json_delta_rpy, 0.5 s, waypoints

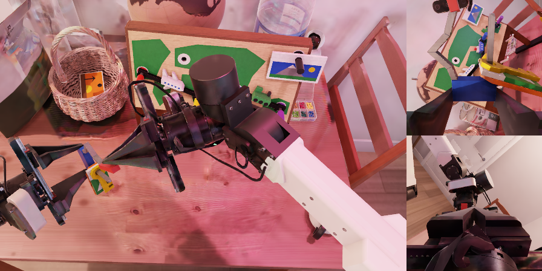R 223 120 413, -32 93 -16, 60 33 73, 0. L 275 196 312, 64 -76 -12, -46 -25 -85, 48. Camera 0 4 849, 52 -3 -85, -1 -100 3

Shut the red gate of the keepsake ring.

{"right": {"position": {"x": -23.0, "y": -13.9, "z": -23.2}, "rotation": {"roll": 0.7, "pitch": -0.3, "yaw": 0.2}}, "left": {"grip": 0.06}}
